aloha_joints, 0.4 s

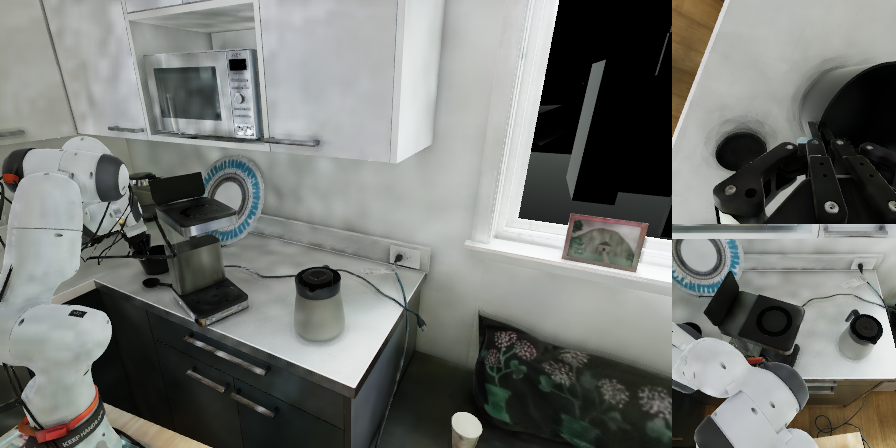R joints 19 25 20 -108 -23 145 123, 555 415 75, 24 9 -97, 91 34 25, 5. Camera -283 -719 693, 86 36 -37, 38 -93 -1
[0.328, 0.444, 0.352, -1.882, -0.407, 2.529, 2.144, 0.06]

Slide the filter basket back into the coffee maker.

[0.323, 0.440, 0.356, -1.885, -0.401, 2.519, 2.138, 0.00]
